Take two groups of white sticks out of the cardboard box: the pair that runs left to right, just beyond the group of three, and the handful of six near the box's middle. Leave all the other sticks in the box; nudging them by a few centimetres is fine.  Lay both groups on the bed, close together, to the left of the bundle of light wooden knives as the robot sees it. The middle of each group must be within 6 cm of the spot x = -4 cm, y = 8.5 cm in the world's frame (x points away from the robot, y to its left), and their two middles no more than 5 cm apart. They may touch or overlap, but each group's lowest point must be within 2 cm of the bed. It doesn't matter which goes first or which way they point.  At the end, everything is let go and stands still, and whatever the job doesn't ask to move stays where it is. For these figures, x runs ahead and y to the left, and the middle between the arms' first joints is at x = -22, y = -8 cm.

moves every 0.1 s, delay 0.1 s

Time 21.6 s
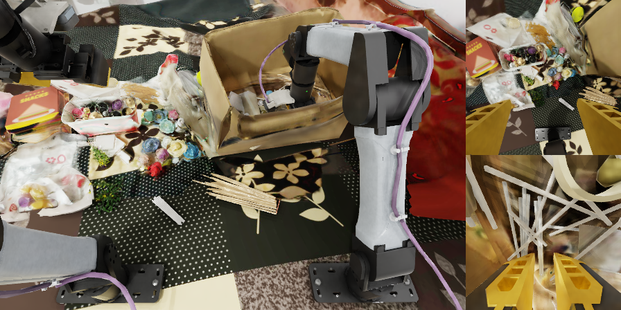C552 R547629381504600500480501598021 L430567341502589545600500496093

R501492497500500501492
R501492498500500500494
R502492497
R502492497
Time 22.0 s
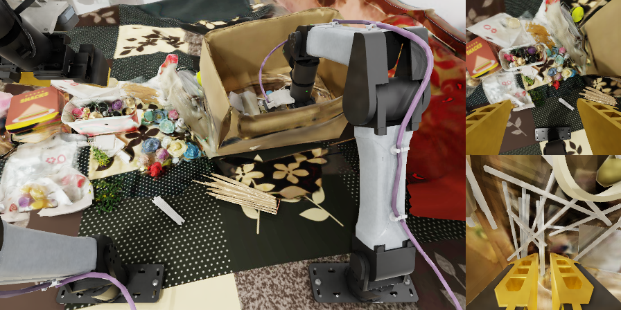C552 R547629381504600500480501598012 L430567341502589545600500496093

R501492497
R501492497
R501496497
R501498497
R501500497500500501495
R501500497500500501495
R502500496499500501495
R502500496499500501495
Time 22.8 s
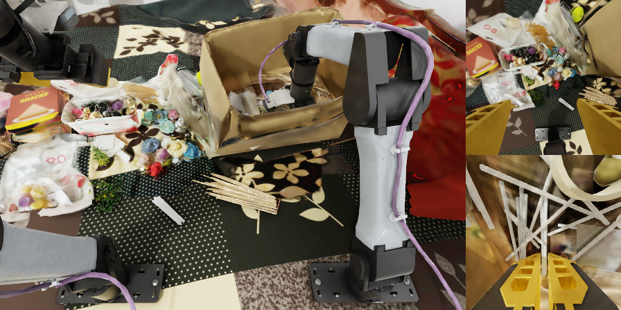C552 R547629381504600501480500598006 L430567341502589545600500496093

R502500496499500500495
R502500496499500500495
R502500496499500500506
R502500496
R502501496
R502502496
R502502496
R500500500500500500500
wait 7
R500491500
R500483499501500501500
R499463498502500503500
R497443496502500504500
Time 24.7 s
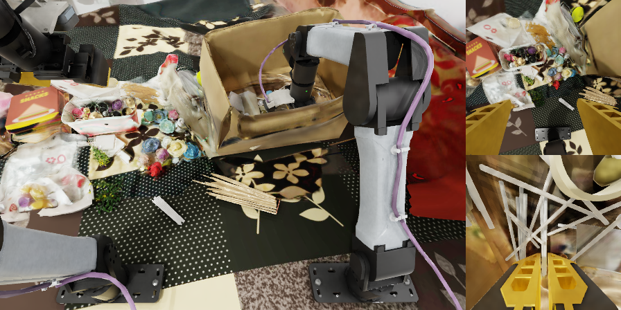C552 R547629381504600501480500598006 L430567341502589545600500496093

R493420487506503506500
R488407475509505508500
R480405457511508509500
R472405449514510511500
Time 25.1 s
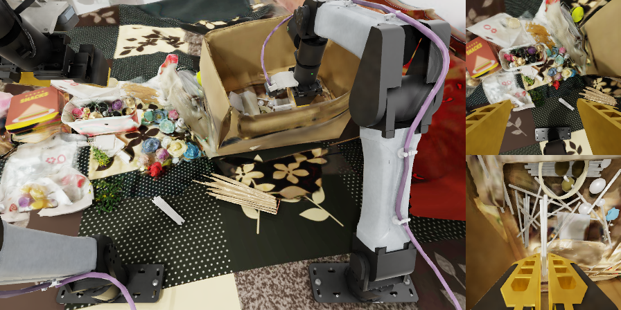C552 R546611381502600509483491598006 L430567341502589545600500496093

R463426436509514512500
R459446428503517513500
R457469423497519513500
R456483420494521514500
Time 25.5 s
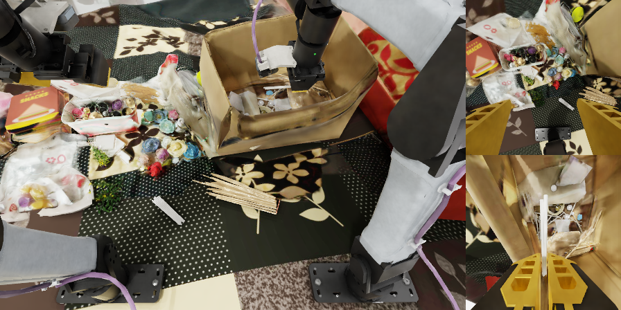C552 R535589364496597523494477597006 L430567341502589545600500496093

R455491420493522514500
R454492423494524515500
R448501433493526513500
R443510443492527510500
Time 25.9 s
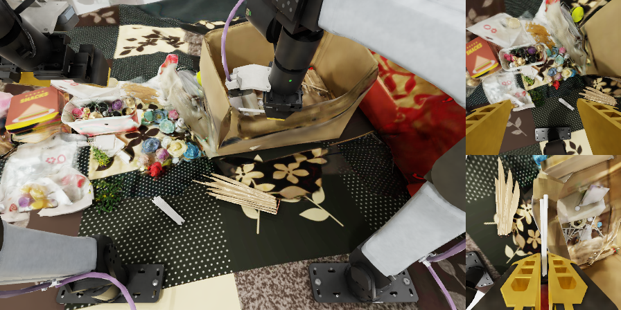C552 R520588340492598519511482598006 L430567341502589545600500496093

R438523457491528507500
R436532469491529504500
R435542479491530502500
R434543483492529501500
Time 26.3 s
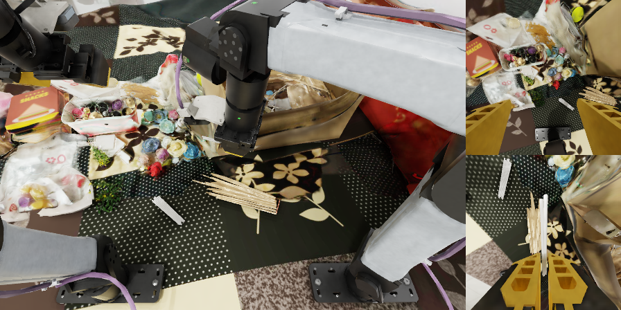C552 R500597324493599511531492595006 L430567341502589545600500496093

R431537484494528503500
R427530485496527504500
R436532487496524503500
R446537488495521501500
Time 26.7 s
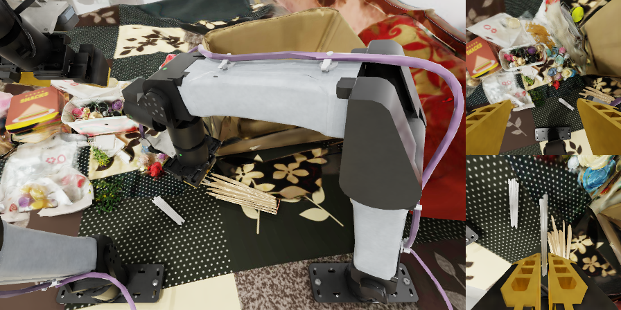C552 R480613317499600505551496586006 L430567341502589545600500496093

R467539492494515498500
R480538496494510497500
R488530498495506498500
R490523498496504500500
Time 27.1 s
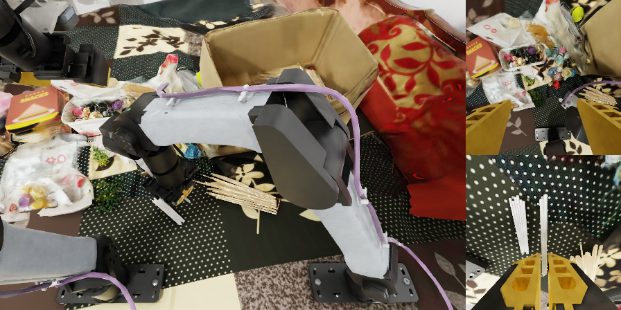C552 R471628315507600501562495579006 L430567341502589545600500496093

R490516498497502502500
R491513498498501504500
R493508497498501503500
R496506496497501502500
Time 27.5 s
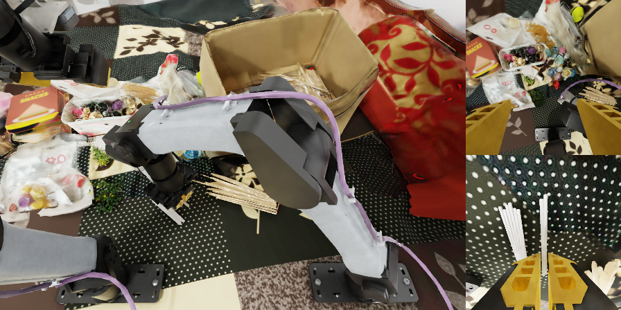C552 R469635316506600501563495577006 L430567341502589545600500496093

R497503495497501501500
R498503495497500501500
R499503495496500501500
R499503494496500500500
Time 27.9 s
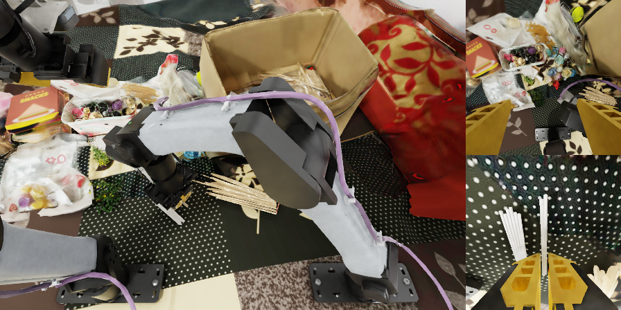C552 R468635316505600502564495577006 L430567341502589545600500496093

R500503494496500500500
R501503494496500500500
R500502494496500500500
R500502494496500500500
R500502494496500500500
R500502494496500500500
R500502494496500500500
R501502495497500500500
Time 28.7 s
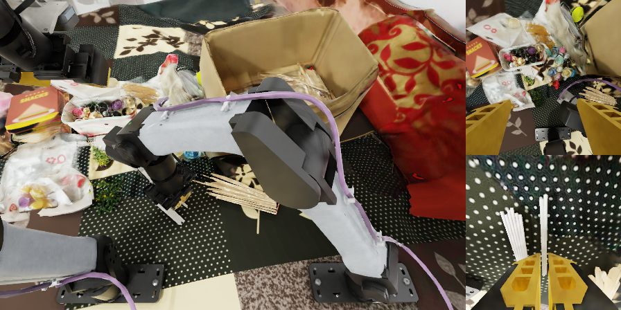C552 R468635316505600501564496577006 L430567341502589545600500496093

R501501496
R501500498
R502500498
R502500498
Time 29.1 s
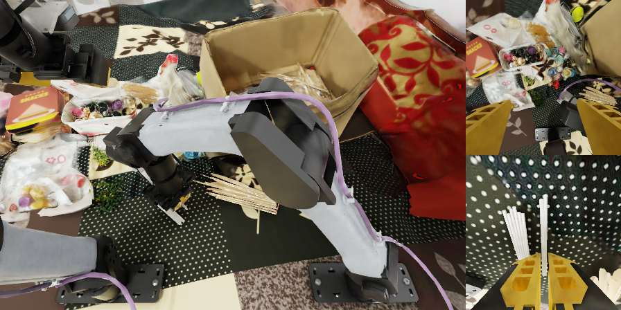C552 R468635315505600499564498577006 L430567341502589545600500496093

R502500499
R502500499
R502500499
R502500498
R502500499
R502500499
R502500499
R502500499499500499514
R502500499499500499510
R502500499499500499506
R502500499
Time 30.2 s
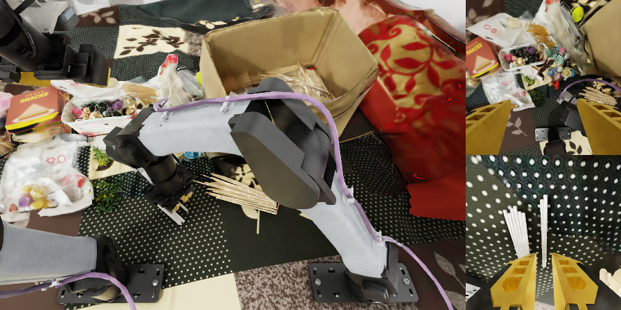C552 R468635315505600499564498577017 L430567341502589545600500496093

R502500499
R502500499
hold
R502493500501500500500
R501486500501500502500
R502471500503500505500
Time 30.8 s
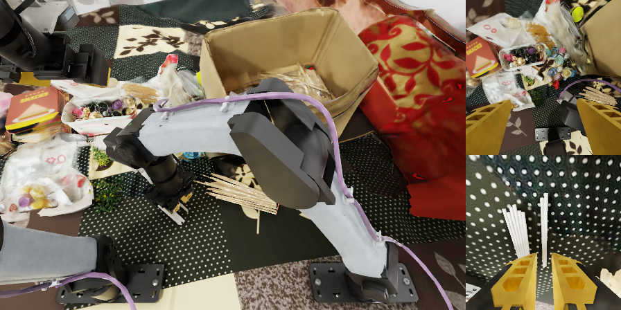C552 R468636314505600498564498577016 L430567341502589545600500496093

R502456500504500508500
R507442500505500511500
R509432500506500513500
R512437500506500513500
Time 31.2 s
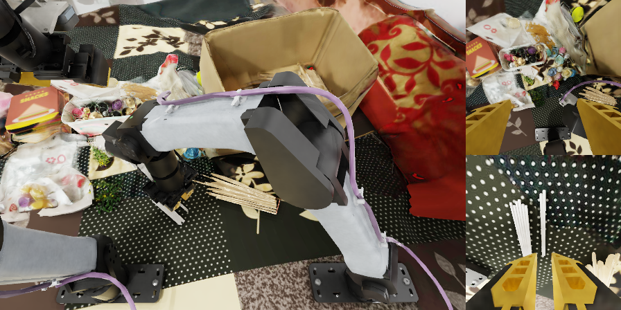C552 R469629314501600500564499577016 L430567341502589545600500496093

R513447499505500511500
R513462499504500508540
R511470500503500507540
R507477502503500505525
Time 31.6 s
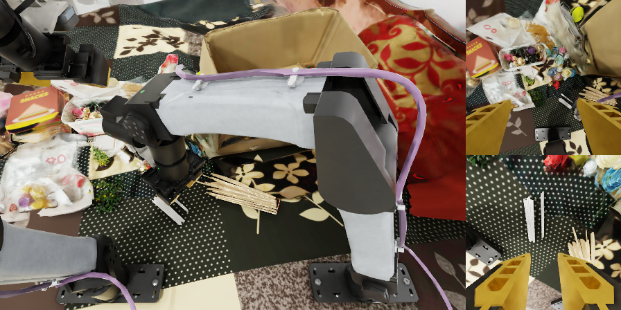C552 R472616313493600503564502577045 L430567341502589545600500496093

R504480503503500505500
R502482504503500505500
R502483504503500505500
R502483504503500505500
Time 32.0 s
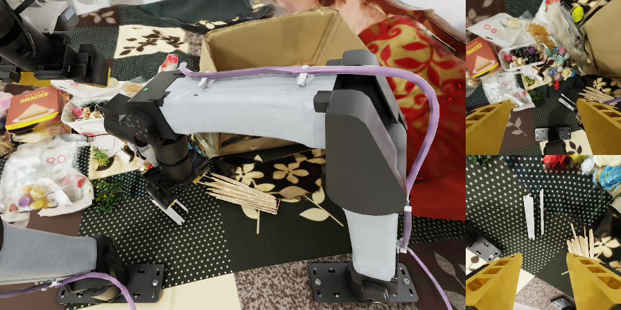C552 R473615312493600503564502577059 L430567341502589545600500496093

R502483504503500505500
R501482504503500505500
R501482504503500505500
R501483504503500505500
R501487504502499504500
R501489504502499504500
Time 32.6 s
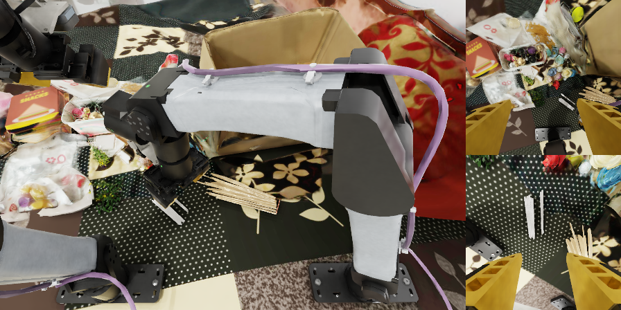C552 R473613312492600504564502577059 L430567341502589545600500496093

R500489504502499503500
R500489503502499504500
R499488503502499504500
R499488503502499504500
R499488503502499504500
R499488503502499504500
R499488503502499504500
R499489503502499503500
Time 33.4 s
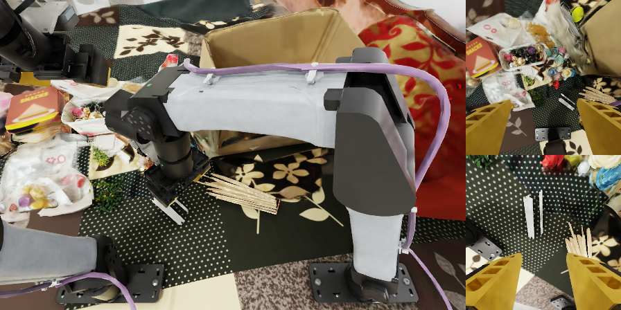C552 R474612313491599504564503577059 L430567341502589545600500496093

R499493502502499502500
R499497501
hold
hold
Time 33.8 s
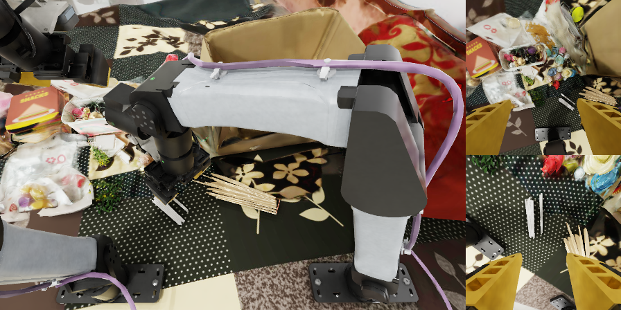C552 R474611313489599505564503577059 L430567341502589545600500496093

hold
hold
hold
hold
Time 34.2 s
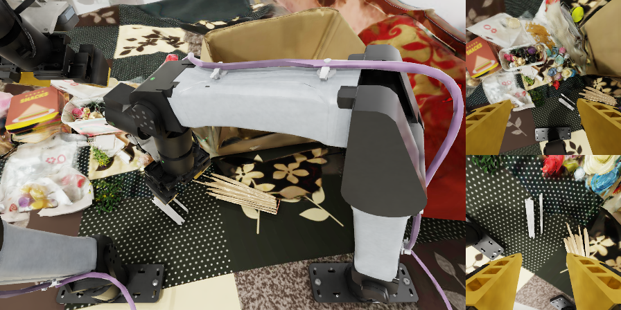C552 R474611313489599505564503577059 L430567341502589545600500496093

hold
hold
hold
hold
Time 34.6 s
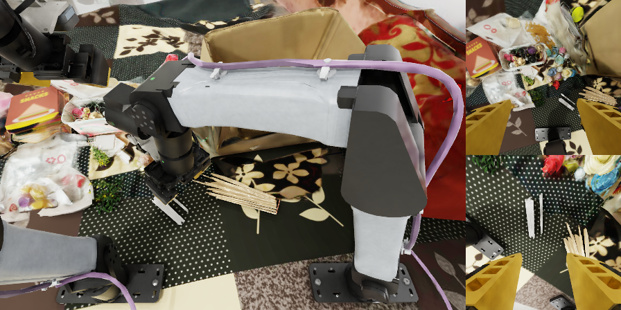C552 R474611313489599505564503577059 L430567341502589545600500496093

hold
hold
hold
hold
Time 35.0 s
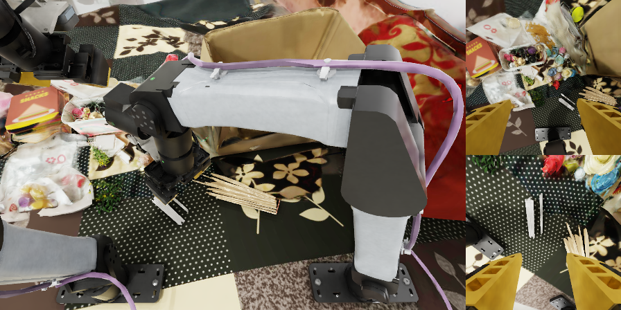C552 R474611313489599505564503577059 L430567341502589545600500496093

done
